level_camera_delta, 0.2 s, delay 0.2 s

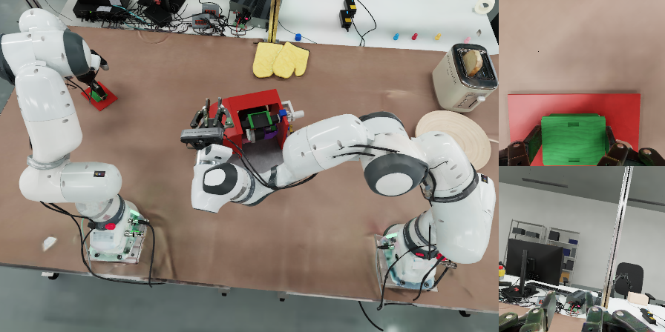R -102 777 611, 4 -13 99, 97 -22 -7, 33. L -673 1098 905, 2 100 1, 74 -1 -68, 68. Camera 1110, 1 90 44, 100 -1 0

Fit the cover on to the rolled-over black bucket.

R500500500500500500501 L501442497499500499460
